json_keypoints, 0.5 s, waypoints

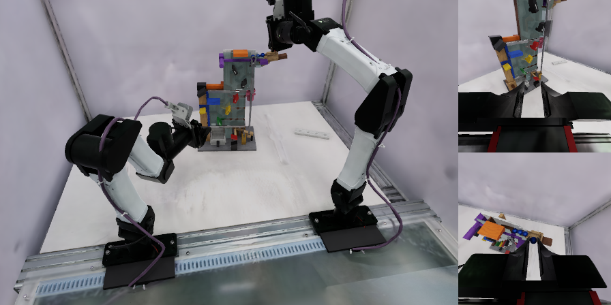R 430 -169 424, 96 9 -25, 14 -98 17, 16. L 314 87 200, 71 -69 17, -70 -72 1, 36. Camera -472 137 727, 76 -14 -63, -17 -98 0
{"right": {"points": [314.7, -180.0, 454.3, 427.7, -151.2, 421.0, 432.7, -186.1, 427.0]}, "left": {"points": [229.1, 169.4, 179.8, 294.5, 67.1, 200.2, 333.3, 106.9, 199.9]}}

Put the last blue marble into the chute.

{"right": {"points": [329.6, -181.5, 455.4, 445.8, -161.9, 430.7, 448.0, -181.6, 433.7]}, "left": {"points": [229.1, 169.5, 179.6, 294.4, 67.0, 200.0, 333.5, 107.1, 199.6]}}
